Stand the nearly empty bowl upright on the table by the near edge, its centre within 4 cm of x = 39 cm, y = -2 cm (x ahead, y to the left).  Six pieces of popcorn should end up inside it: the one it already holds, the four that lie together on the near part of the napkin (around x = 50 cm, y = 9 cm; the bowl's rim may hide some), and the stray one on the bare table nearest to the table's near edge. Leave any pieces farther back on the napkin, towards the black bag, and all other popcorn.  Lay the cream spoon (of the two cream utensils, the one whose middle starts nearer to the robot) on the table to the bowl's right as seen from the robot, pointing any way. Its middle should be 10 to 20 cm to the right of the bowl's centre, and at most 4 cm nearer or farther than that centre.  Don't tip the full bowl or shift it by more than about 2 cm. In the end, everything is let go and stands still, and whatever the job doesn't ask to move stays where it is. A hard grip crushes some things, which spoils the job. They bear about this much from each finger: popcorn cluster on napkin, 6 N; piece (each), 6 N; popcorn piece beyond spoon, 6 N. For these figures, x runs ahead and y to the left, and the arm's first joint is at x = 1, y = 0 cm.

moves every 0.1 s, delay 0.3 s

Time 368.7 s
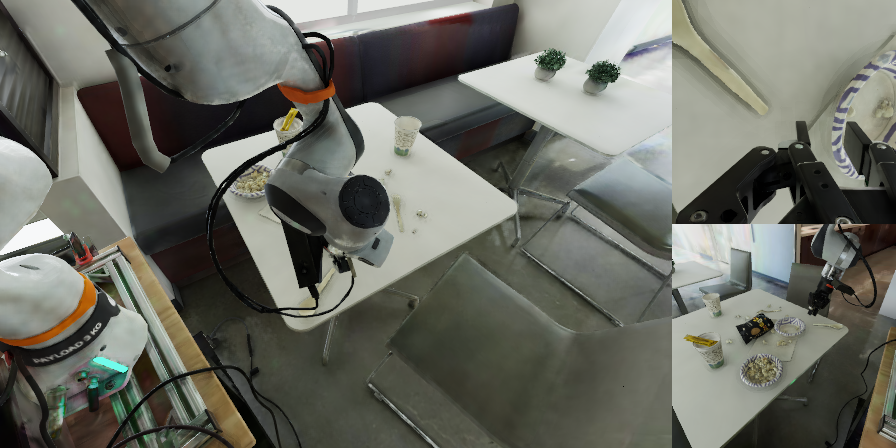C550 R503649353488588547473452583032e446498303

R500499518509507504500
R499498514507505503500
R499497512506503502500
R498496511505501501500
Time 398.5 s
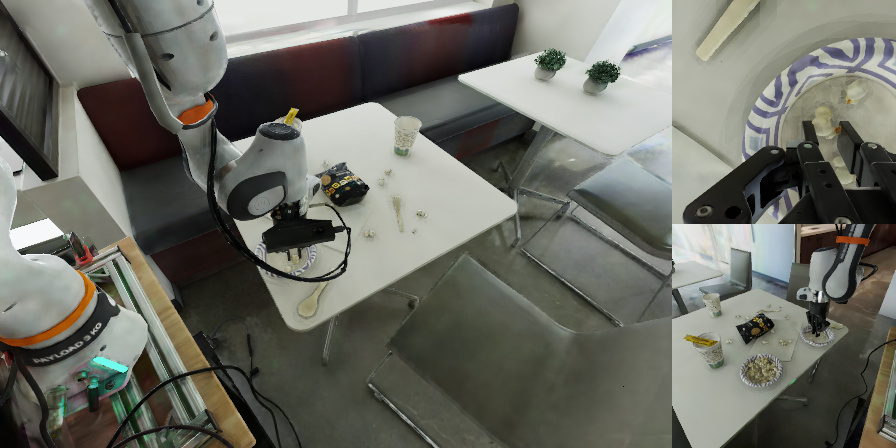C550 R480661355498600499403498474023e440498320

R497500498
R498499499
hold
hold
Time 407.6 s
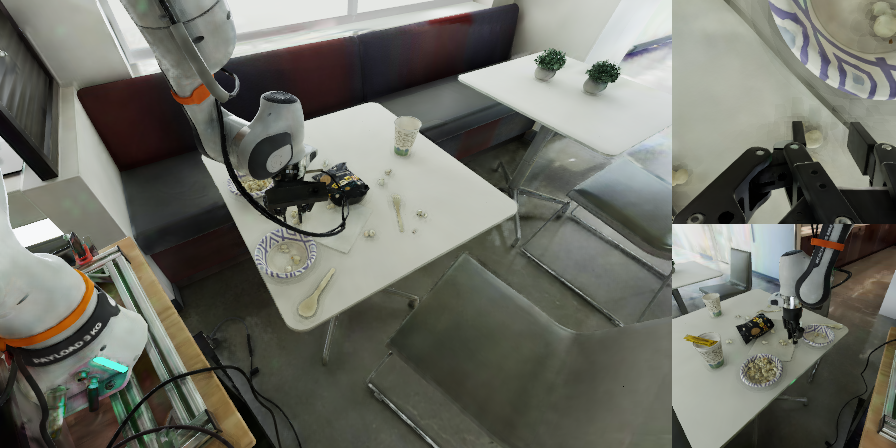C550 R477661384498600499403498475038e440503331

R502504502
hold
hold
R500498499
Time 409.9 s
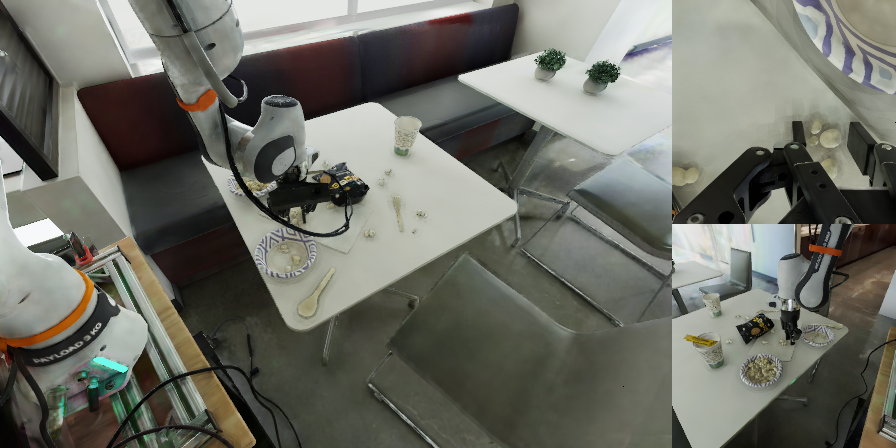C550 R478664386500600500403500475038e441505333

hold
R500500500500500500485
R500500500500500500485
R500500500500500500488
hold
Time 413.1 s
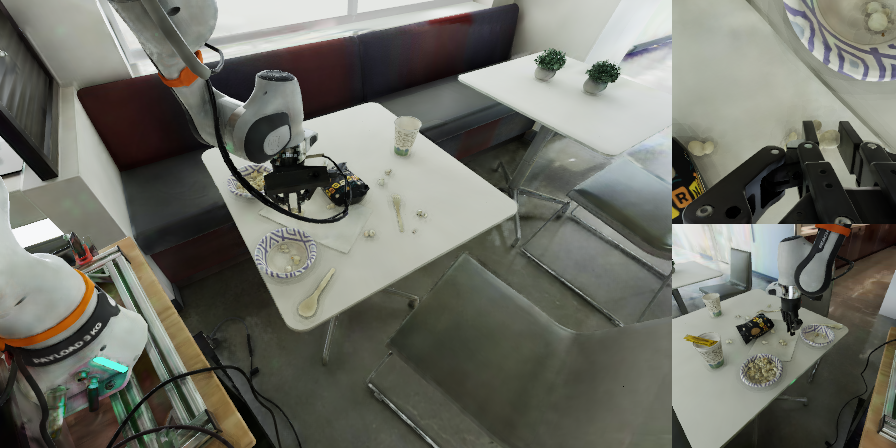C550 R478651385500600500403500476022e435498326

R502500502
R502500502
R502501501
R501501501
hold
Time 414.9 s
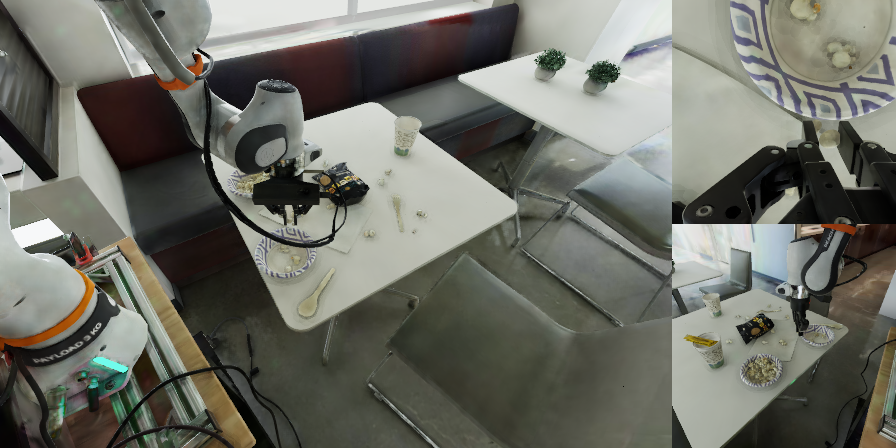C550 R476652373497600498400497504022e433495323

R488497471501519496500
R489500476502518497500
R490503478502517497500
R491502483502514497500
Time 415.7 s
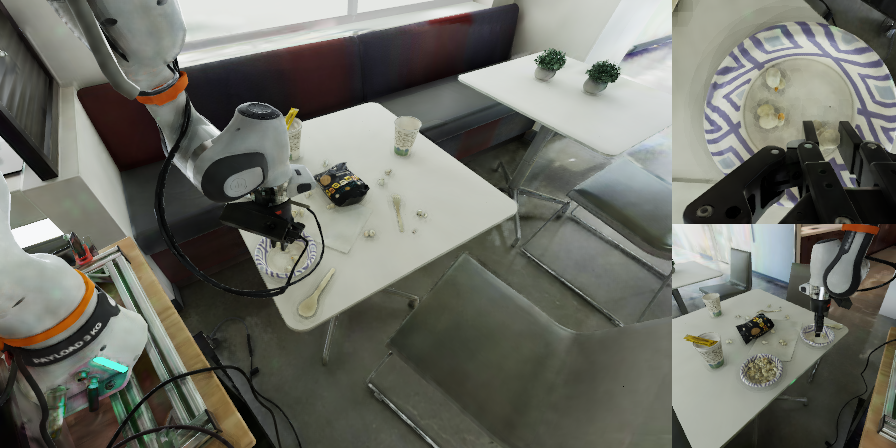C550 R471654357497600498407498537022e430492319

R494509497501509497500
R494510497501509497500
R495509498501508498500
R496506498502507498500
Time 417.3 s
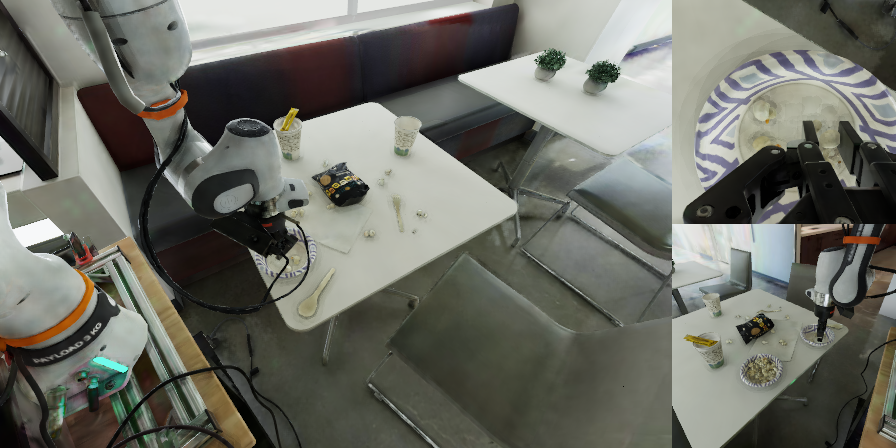C550 R469659355500600500414500552022e432495322

R500498500
hold
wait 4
R500500499500500500508
R500500500500500500508
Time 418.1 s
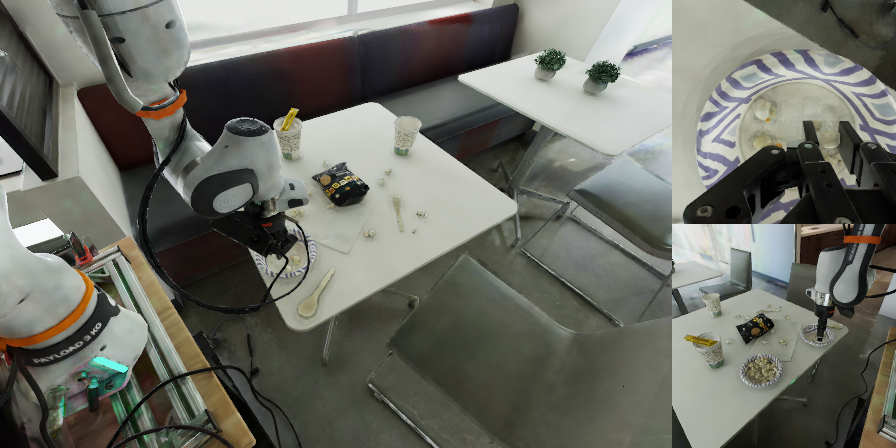C550 R469659355500600500414500552022e432494322

R500500500500500500506
hold
hold
hold
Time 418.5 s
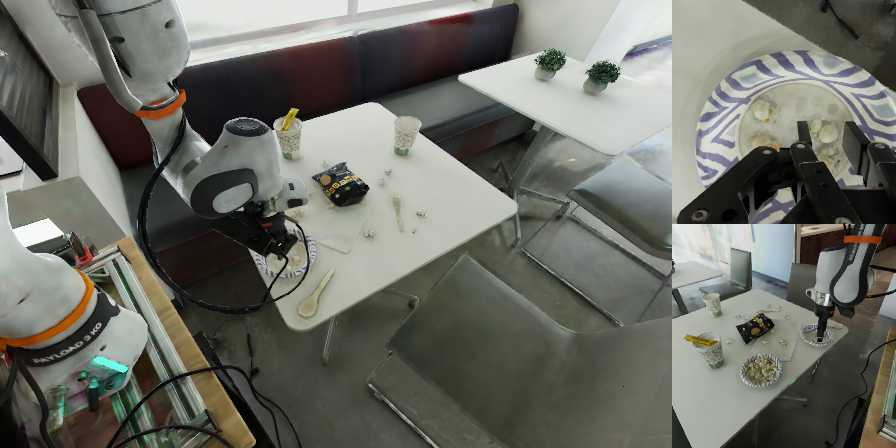C550 R469659355500600500414500551031e431494322

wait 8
R501487505500502500508
R502475510500504500508
R504471523500511500507
R504472536500517501500
R502481532500514501500
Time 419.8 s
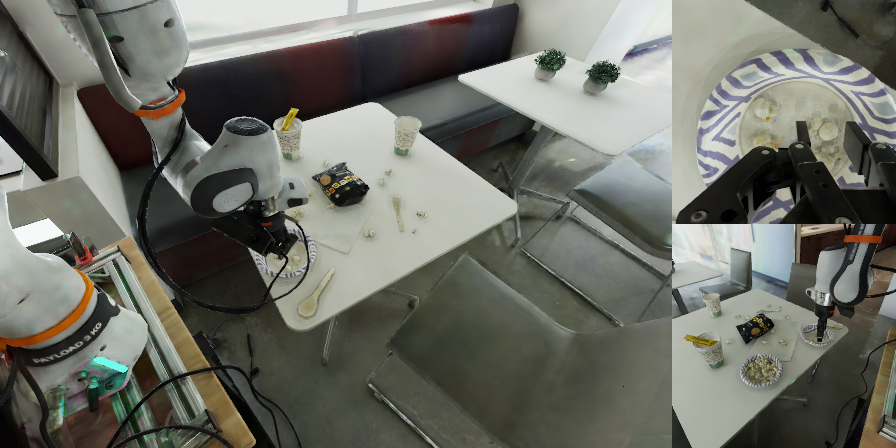C550 R469657355500600500415500553039e430493321

R503490537500517502500
R505497541499521502500
R504501533499517503500
R506505538499518503500
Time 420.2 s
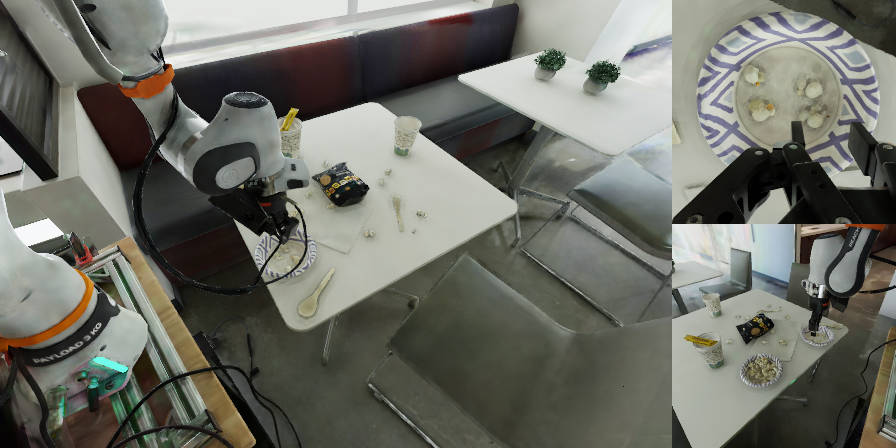C550 R471650362502600501422501563039e425491319

R507509542499521503500
R506510534499517503500
R506512537499517503500
R506513535499517503500
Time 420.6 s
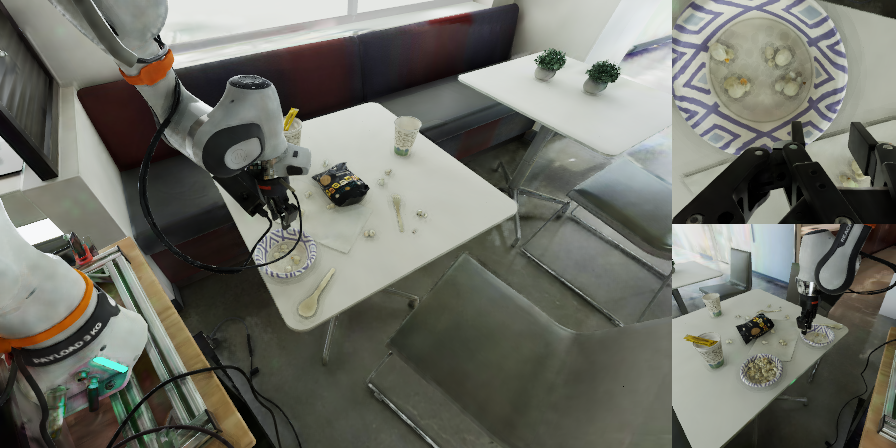C550 R472647373502600501437501578039e424491321

R506513535499517503500
R504513528499513503500
R503514524499511503500
R502515521498510503500
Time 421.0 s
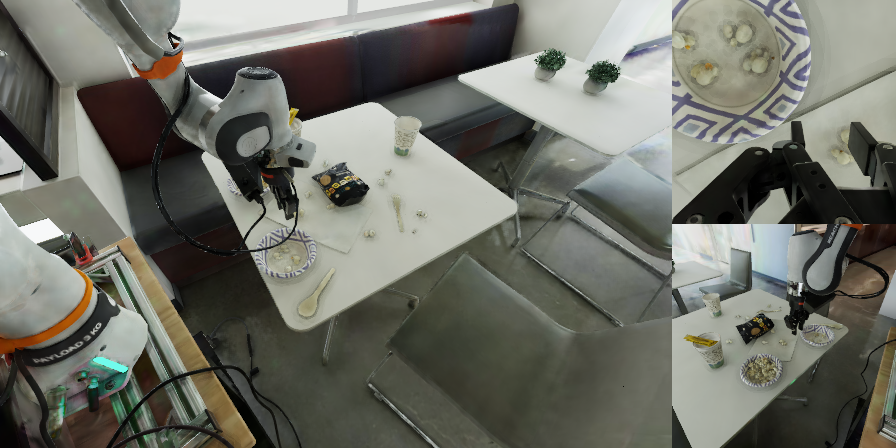C550 R474648382503600501450500587039e425493326

R502515520498509503500
R501515519499508503500
R501514518499508503500
R500514516499507503500
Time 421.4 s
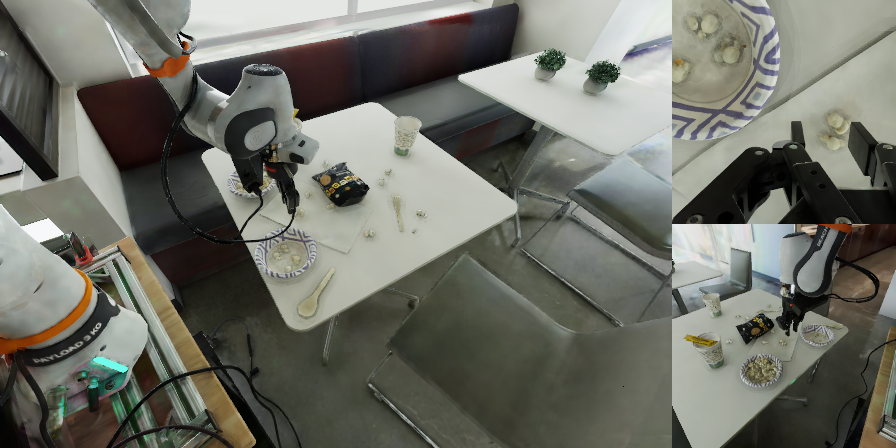C550 R475649387503600501459500591039e427495329

R500514516499507503500
R500514516499507503500
R499513513499505503500
R499512510498503503500
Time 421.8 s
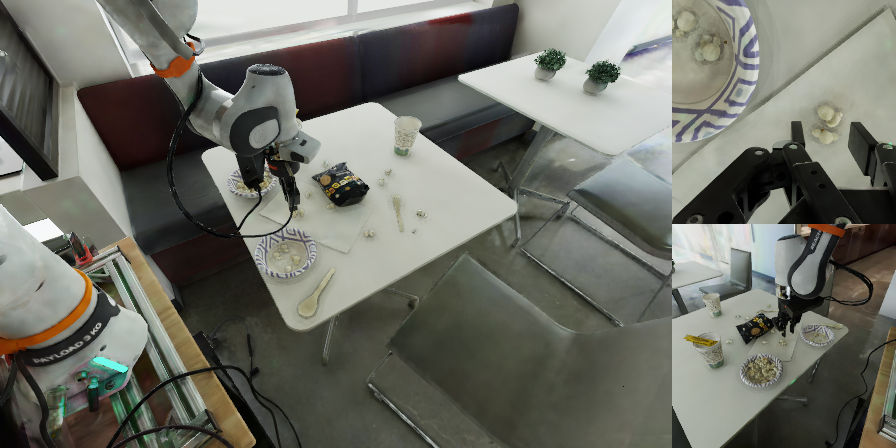C550 R476650390503600501465500594039e428497332

R498510508498502503500
R498509507499502503500
R497509506499502503500
R497509506499501503500
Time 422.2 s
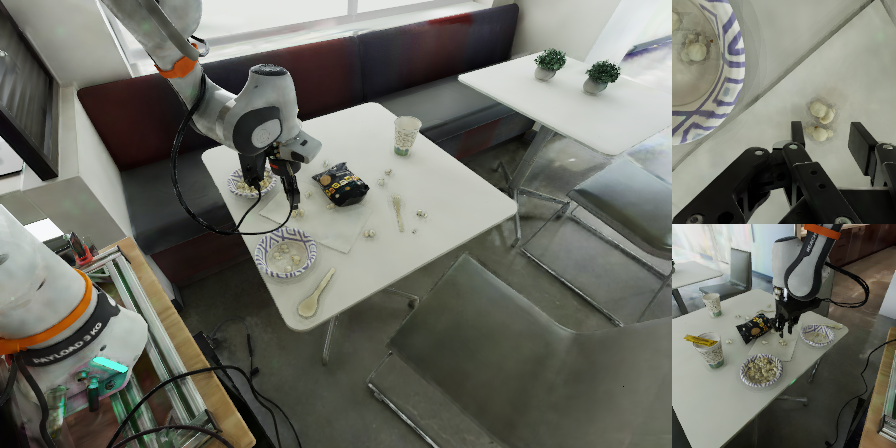C550 R476651392503600501468500595039e428498333

R498509505
R499507504
R500504502
hold
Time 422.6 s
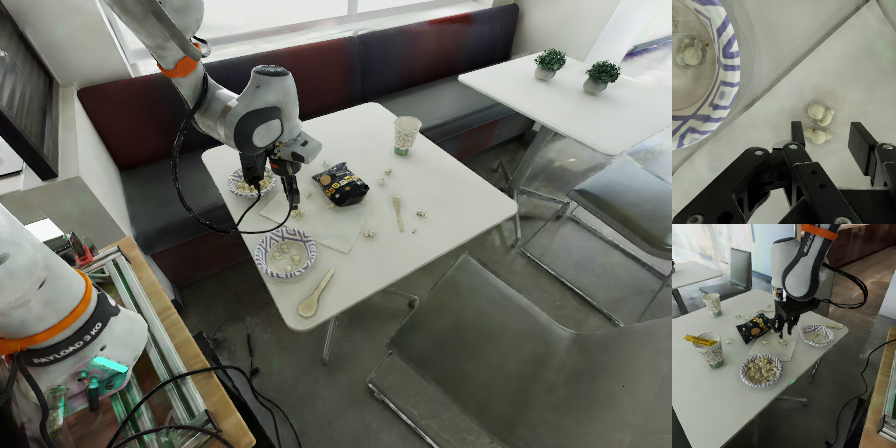C550 R476652393501600500470500595039e428499335

hold
R501498499
R500498499
R499498499
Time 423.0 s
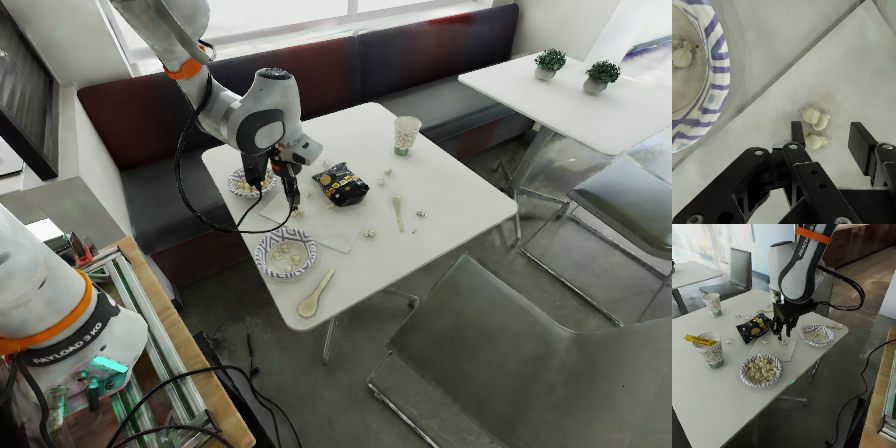C550 R476654394500600500469500595039e429500336

R499498499
R499498499
R499498499
R499498499
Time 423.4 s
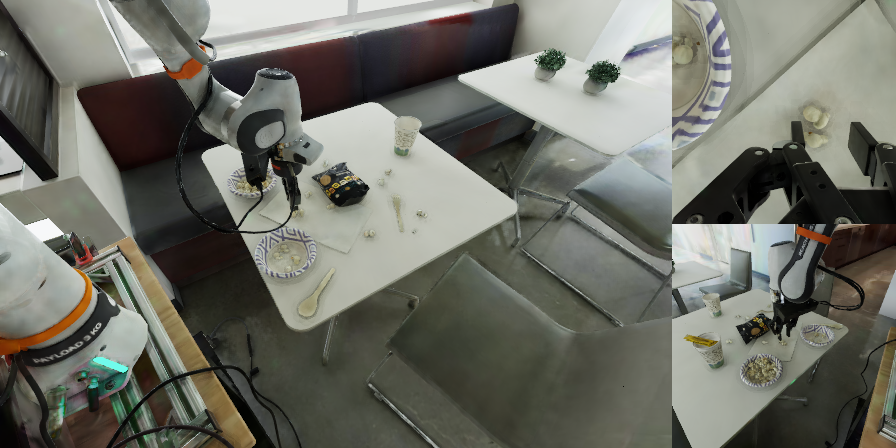C550 R476654394500600500469500595039e429500336

R499498499
R499498499
R499498499
R499498499
R499499499
R499499498
R499500498
R499500498
R499508499500502500500
R500515500
R501519501500503500500
R502520502500503500500
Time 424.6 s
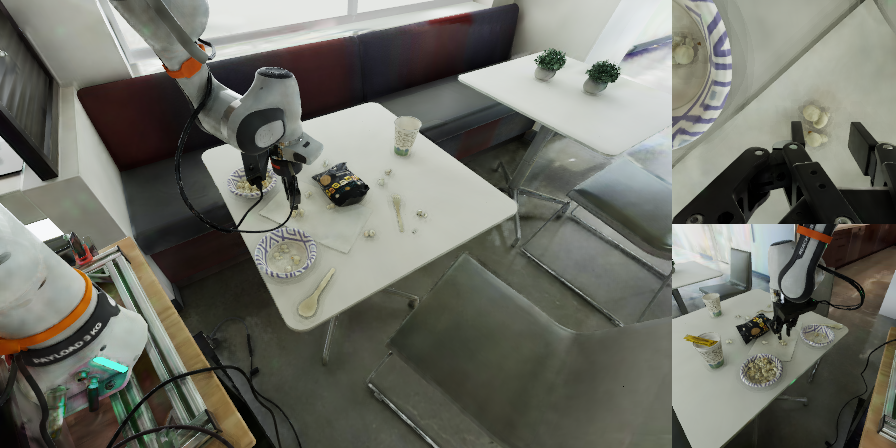C550 R476653393500600500469500595039e429500336

R503521504501503499500
R505520506501503498500
R506520508502502498500
R506517508502502498500
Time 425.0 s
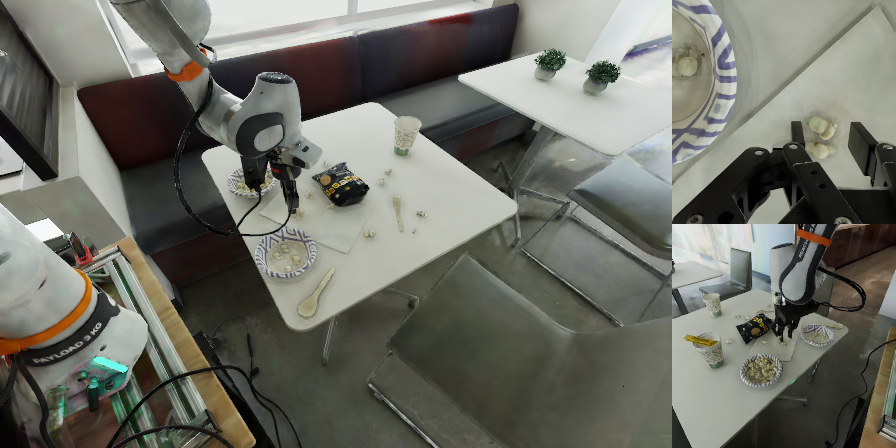C550 R474656392498600499470501595039e430501337

R506517509502502498500
R506516509502502498500
R506515509502502498500
R506515510502502498500
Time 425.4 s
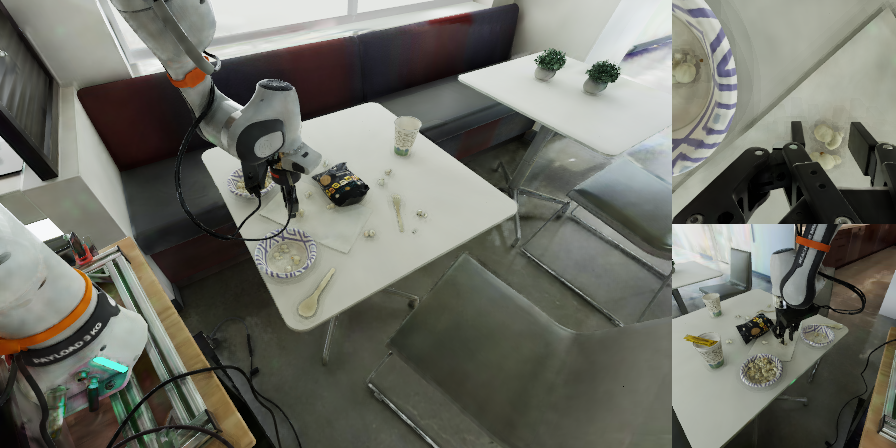C550 R474659391498600498470501595039e431503338

R506513510502502499500
R506511510502502499500
R506510511502502498500
R506509511
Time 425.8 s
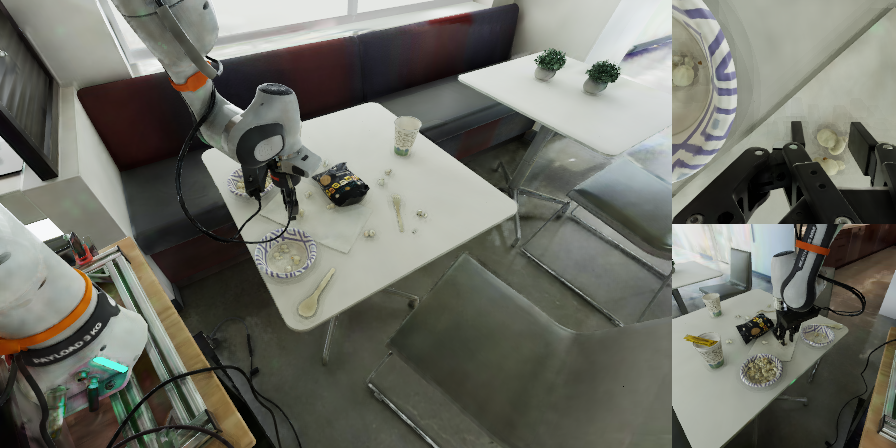C550 R474661391499600498470501596039e431504339

R506509511
R505509509
R503507506
R502504504
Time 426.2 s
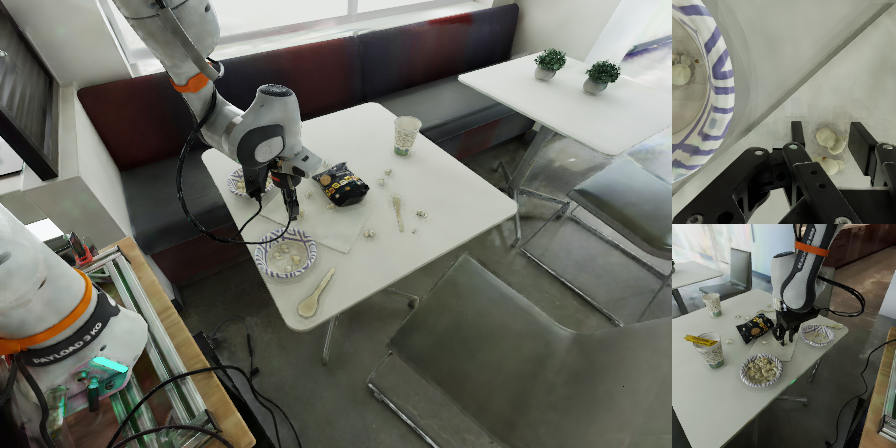C550 R475661391499600499471501596039e432504340

hold
hold
R500497499
R499498498
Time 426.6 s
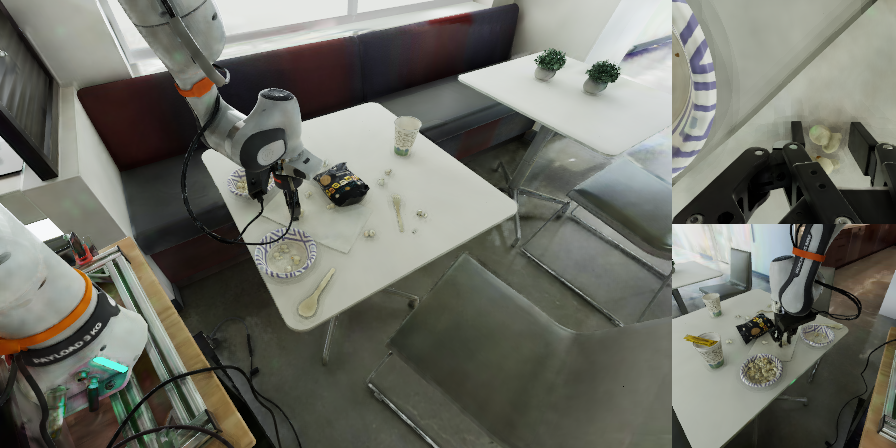C550 R476664393500600500472500596039e433506342

R499498498
R499498498
R499498498
R499498498
R499498498
R499498498
R499498498
R499498498
R499498498
R499498498
R499499498
R499499498
hold
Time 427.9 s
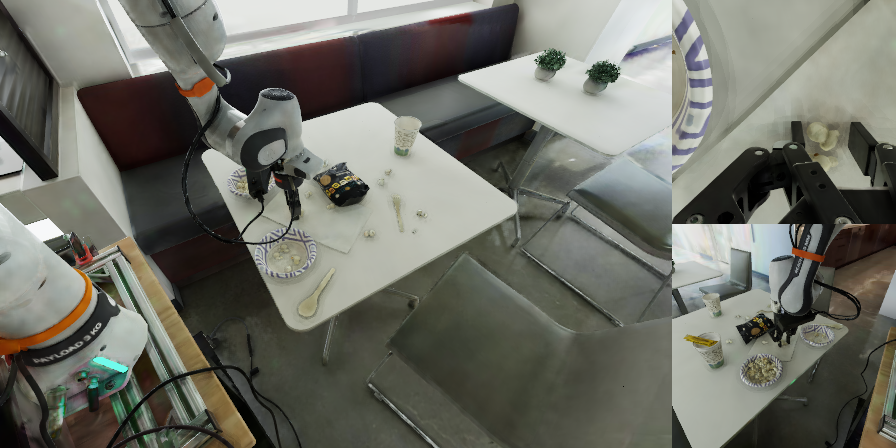C550 R476664394500600500472500596039e433506342

hold
hold
hold
hold
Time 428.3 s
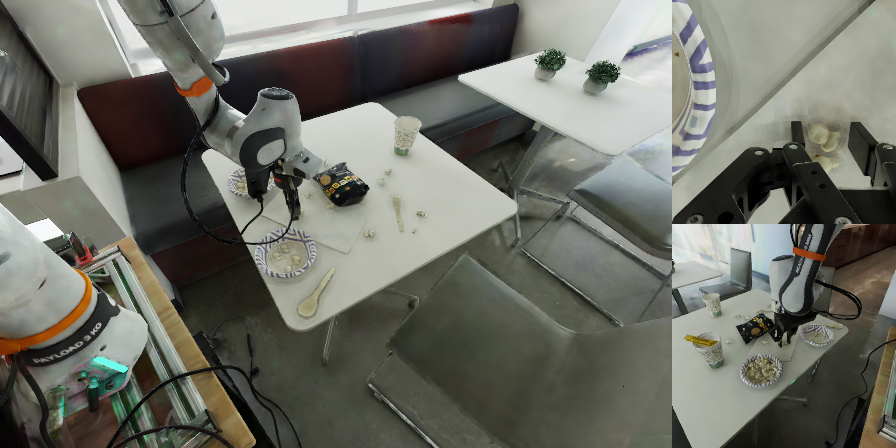C550 R476663393500600500472500596039e433506342

R501500500500500501485
R501500500500500501485
R501500500500500501487
hold
hold
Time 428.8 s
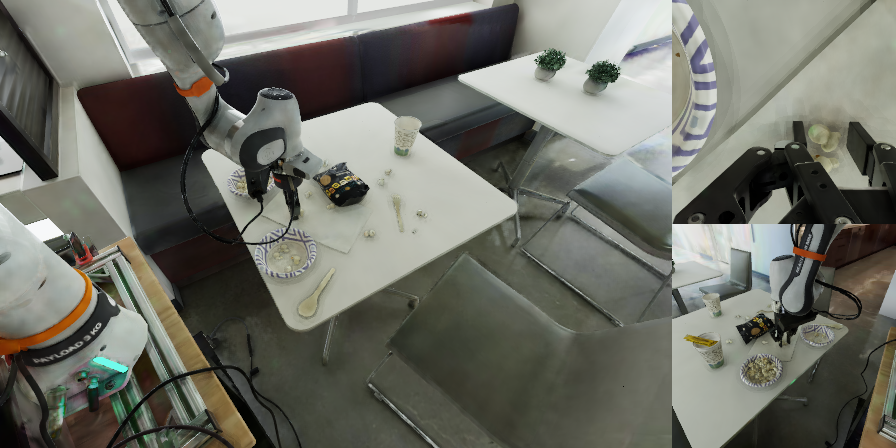C550 R476663393500600500472500596026e433506341

hold
hold
hold
hold
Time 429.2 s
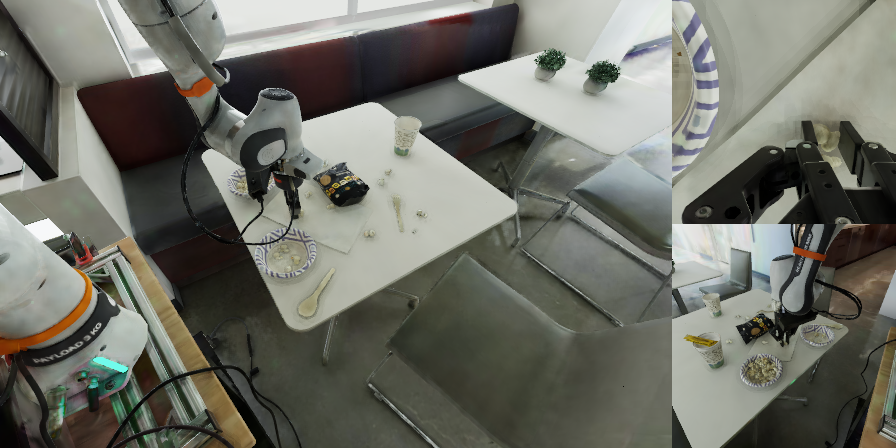C550 R476663393500600500472500596024e433506341

hold
hold
hold
hold
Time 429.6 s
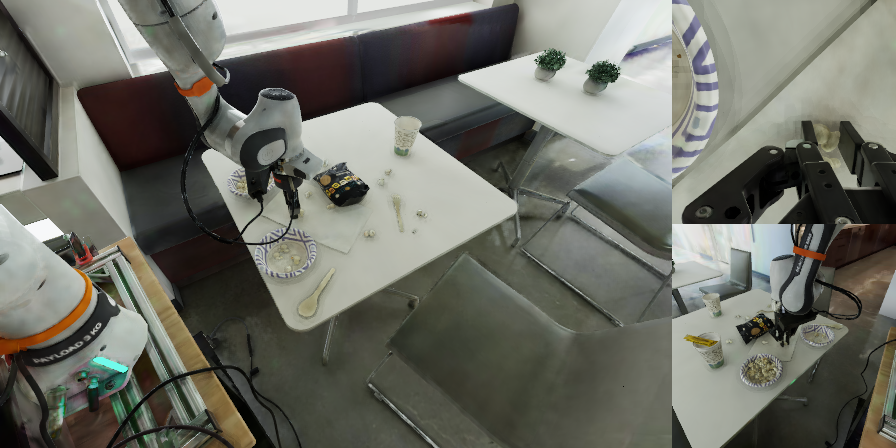C550 R475663393500600500472500596024e433506341

hold
hold
hold
hold
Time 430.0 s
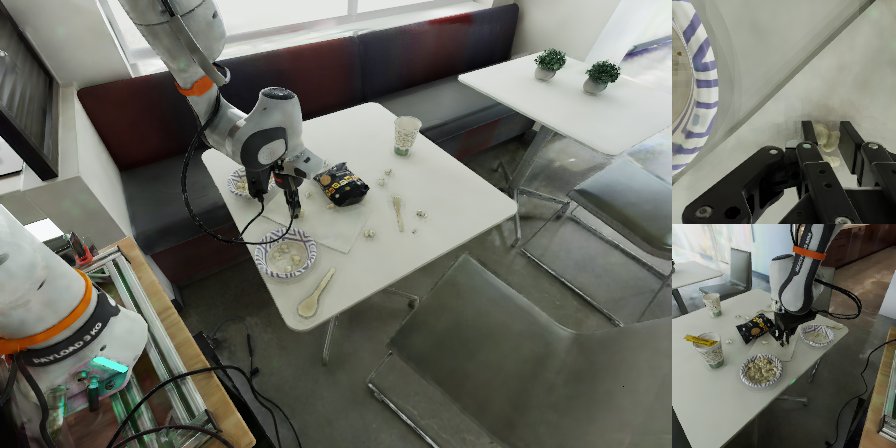C550 R476663393500600500472500596024e433506341

R500494500
R500487500
R500470500
R499455499
R499461498
R498472496
R497487493
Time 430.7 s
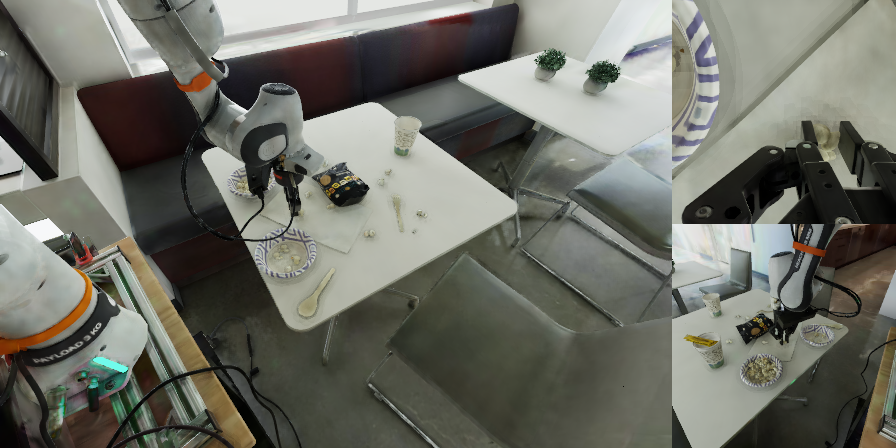C550 R476660394499600500472500596024e432504339

R496498491
R497502491
R497502492
R499500495
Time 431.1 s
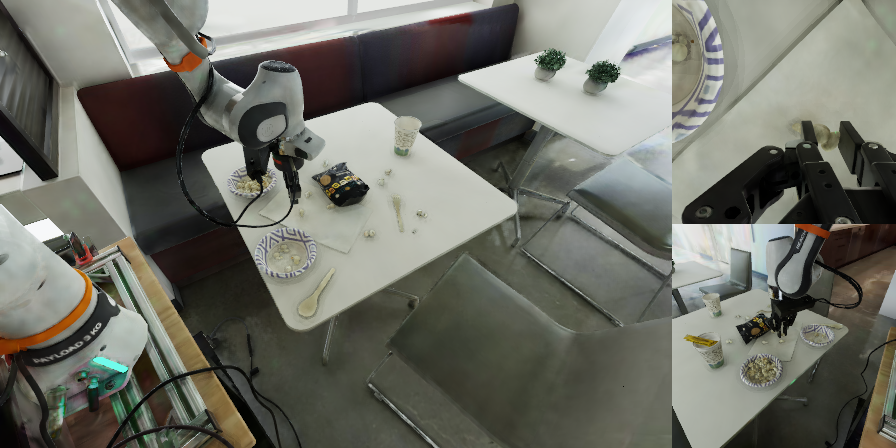C550 R476651395499600501472499596024e429499335

R499499498
R500498501
R500498502
R501498502
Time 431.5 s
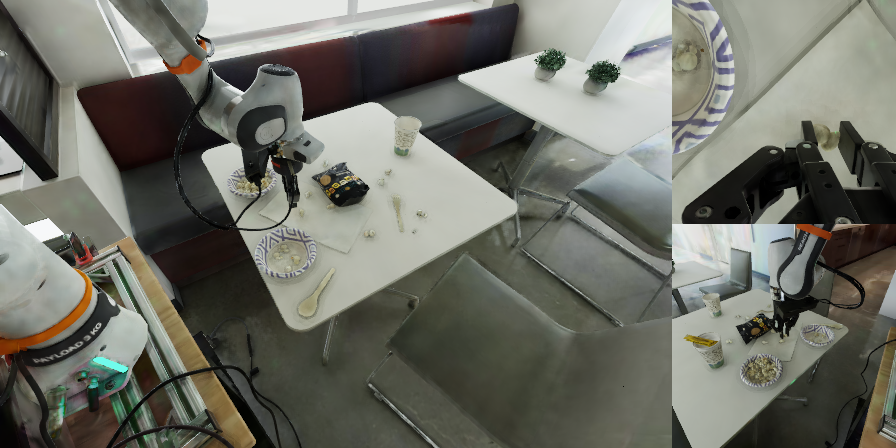C550 R476652393498600500472500596024e429499335

hold
hold
hold
hold
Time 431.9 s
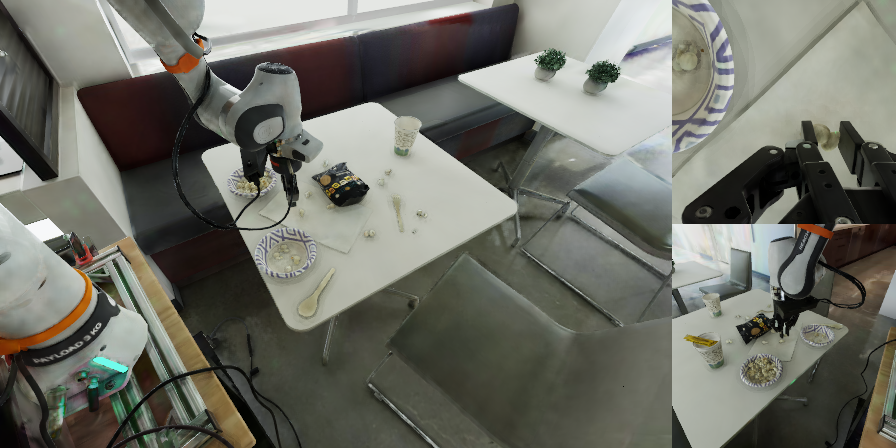C550 R475651393499600500472500596024e428499334

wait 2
R502499486500499500500
R504497471500497500500
R504496469500497500500
R504495461500495500500
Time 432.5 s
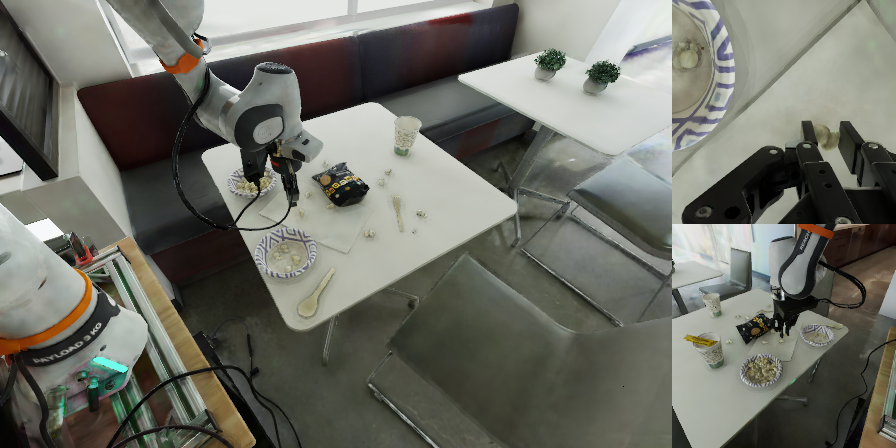C550 R476651393500600500472500596024e428498334

R504494457500493500500
R503494453501492500500
R502495463501493500500
R502497462501494500500
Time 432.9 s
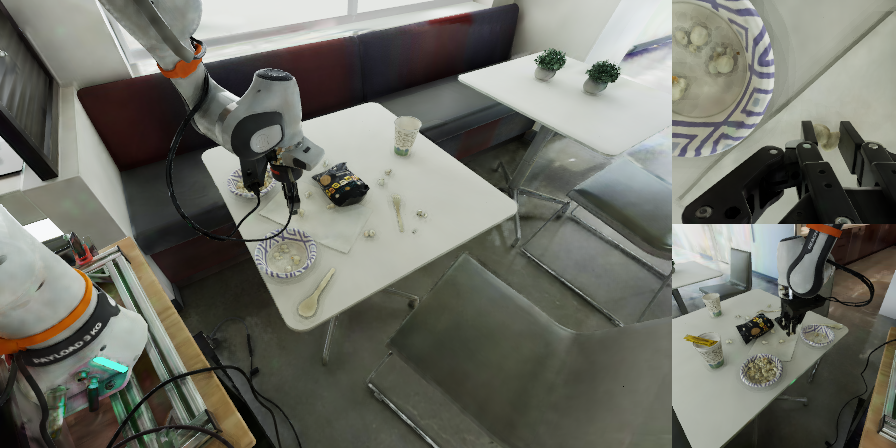C550 R477651384500600499470501595024e428497331

R502499464501493500500
R503501465501493500500
R503502467501494500500
R503501476501495500500
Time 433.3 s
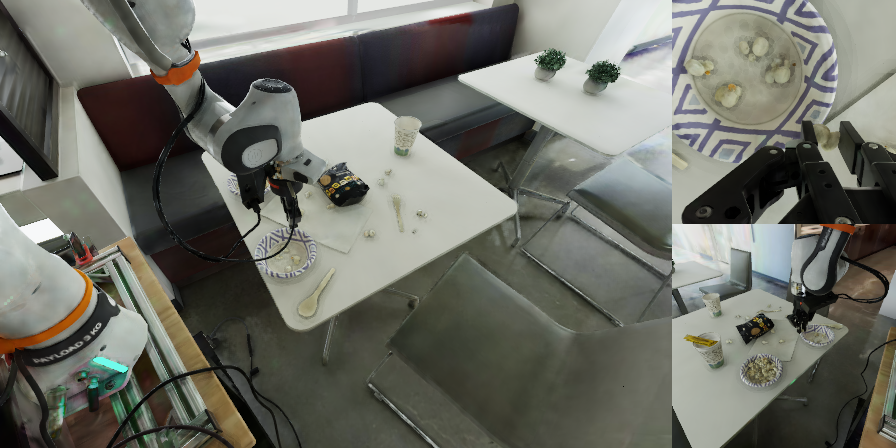C550 R478651372500600499466501594024e428494326

R503504484501496500500
R504507491501496500500
R504509494501496501500
R505511496500496501500
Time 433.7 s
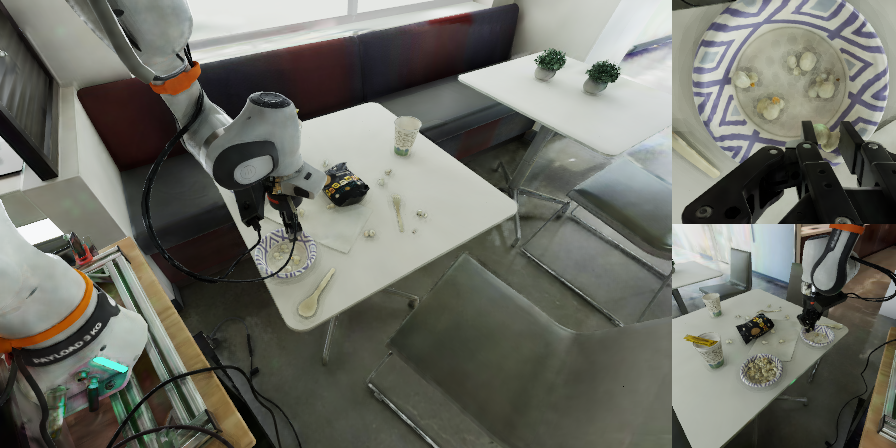C550 R478652363500600499462501593024e428493323

R505513497500497501500
R505514499501497501500
R506515499501497501500
R506514499
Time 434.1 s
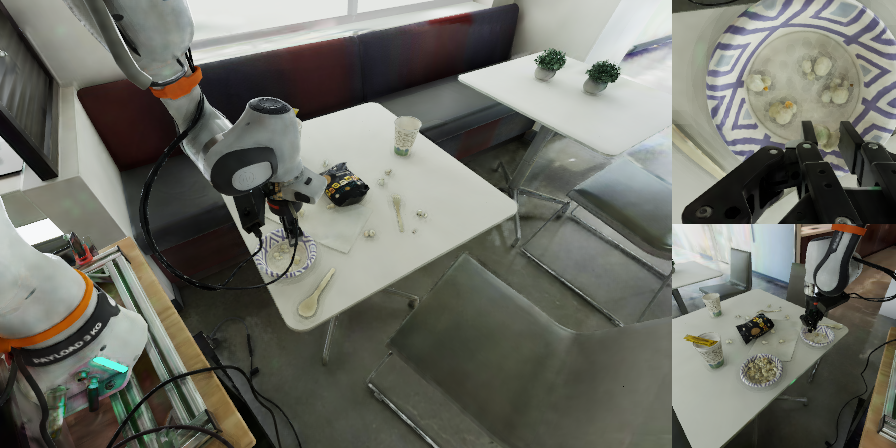C550 R478654360500600499460501592024e430494323

R506511500
R505509502
R505506504
R505505504
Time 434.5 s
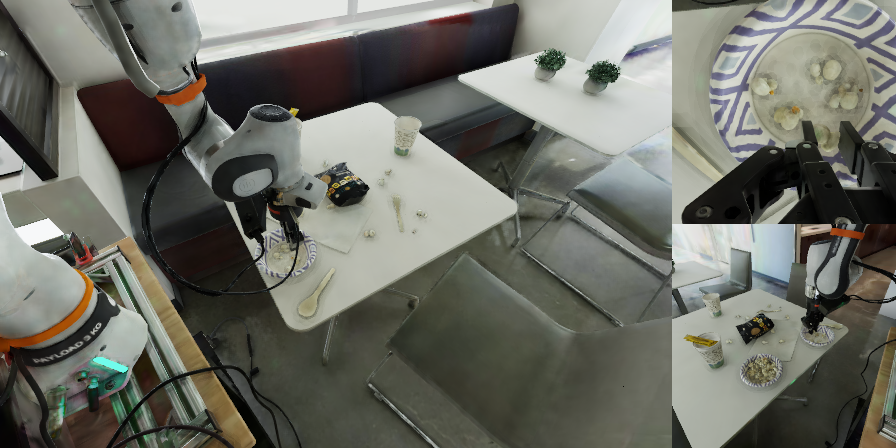C550 R479656359501600499459501591024e431495324

R505505504
R506505504
R506505504
R505504503
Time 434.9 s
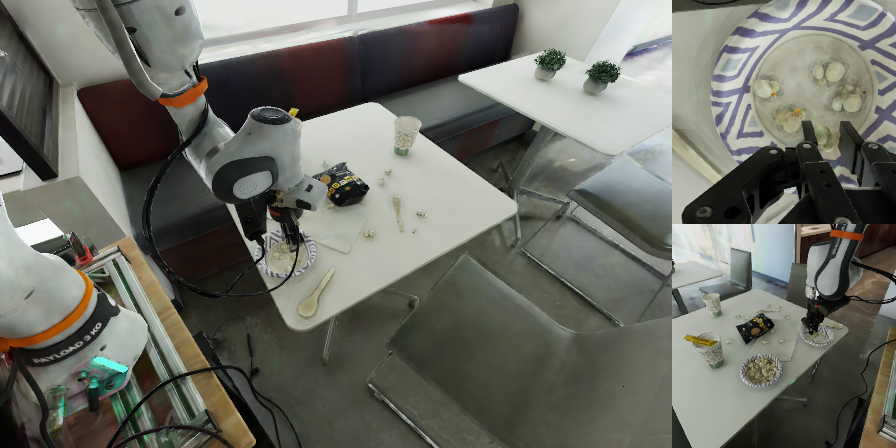C550 R479656359500600499458501591024e432495324

R503503503
R501502502
hold
hold
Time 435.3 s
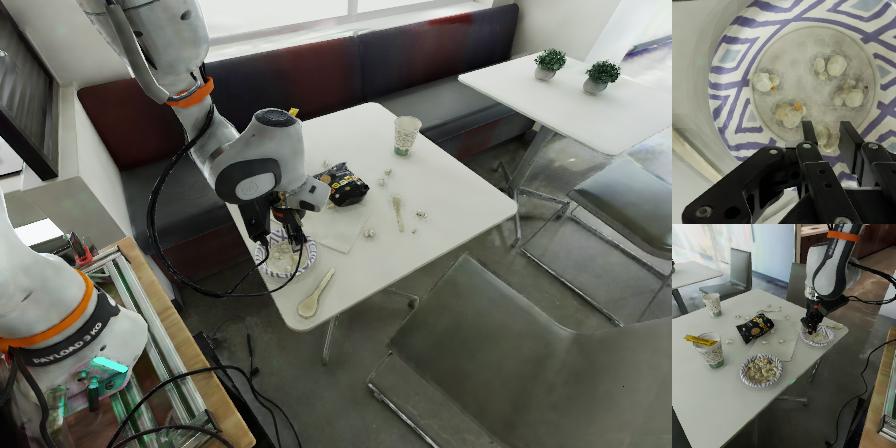C550 R480657360500600500457500590024e433496324

R499499499
R499498499
R499498499
R499498499
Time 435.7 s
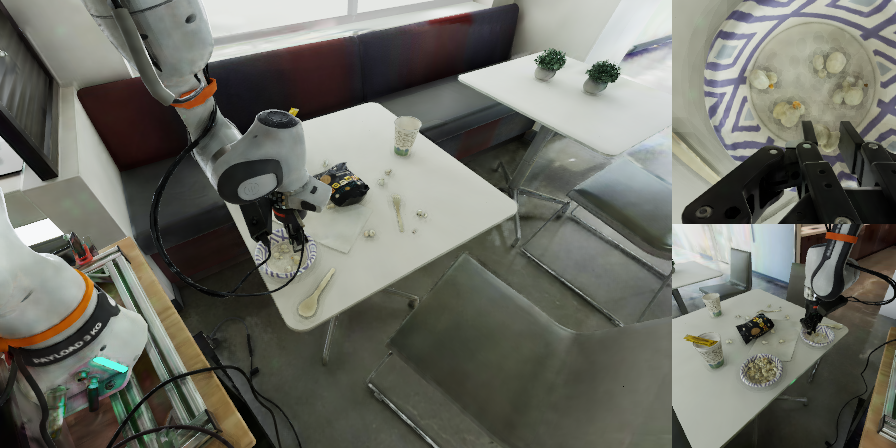C550 R480658360500600500457500590024e434497325

R499498499
R499498499
R499498499
R499498499
R499498499
R499498499
R499498499
R499499499
R498499499
R498499498
R498500498
R499500499
R499500499500500500508
R500500500500500500508
R500500500500500500506
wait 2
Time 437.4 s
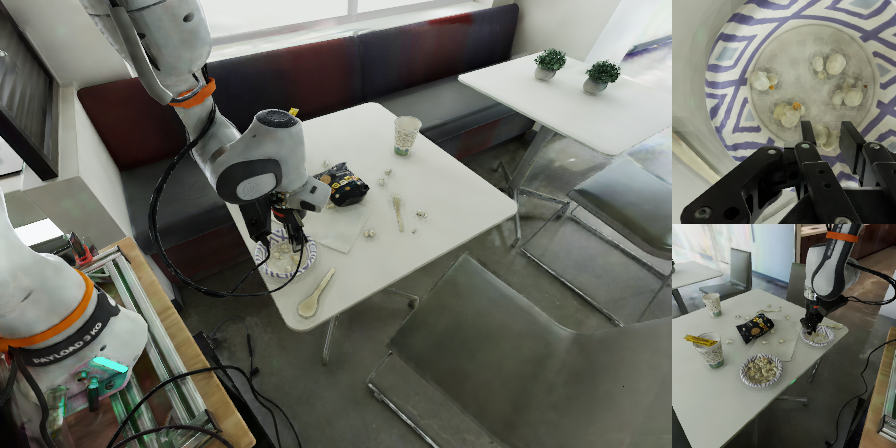C550 R480658360500600500457500590029e434496325

hold
hold
hold
hold
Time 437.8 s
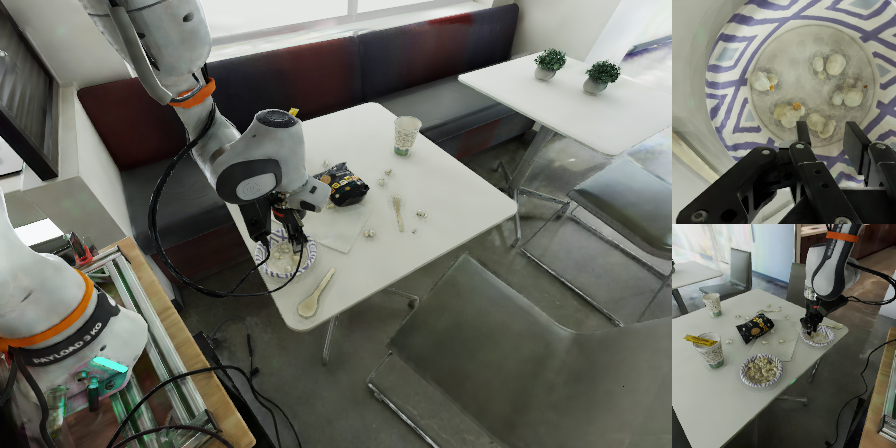C550 R480658360500600500457500590032e433496324

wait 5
R500488507500501500511
R501475514500502500511
R501474528499505500509
R501477540499508500500
R501483547499509500500
R502493549498510501500
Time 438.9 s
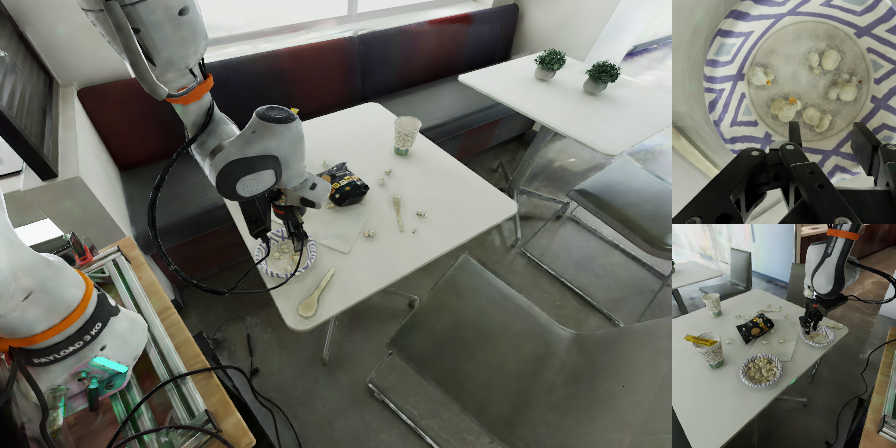C550 R480654363500600501458499591043e431495324

R504500548498510501500
R507505544498510501500
R508509534497508501500
R508514528497507501500
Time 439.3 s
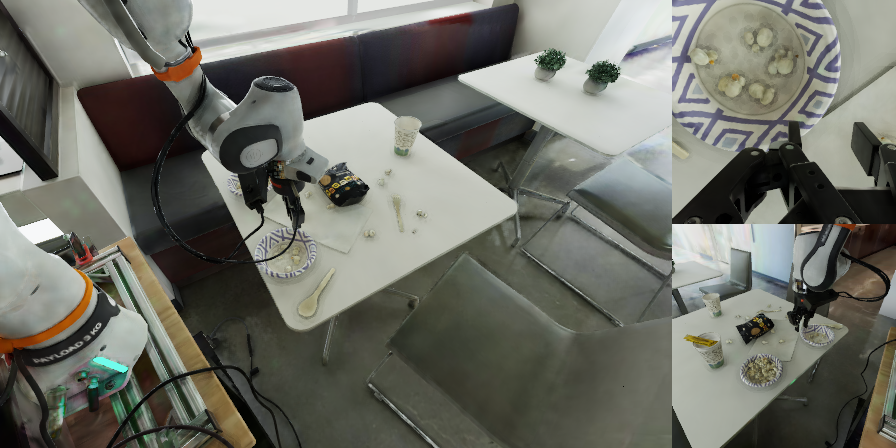C550 R479648377500600502466498594043e427494325

R507516524497506501500
R507517522497506500500
R506516520497505500500
R505514518497504501500
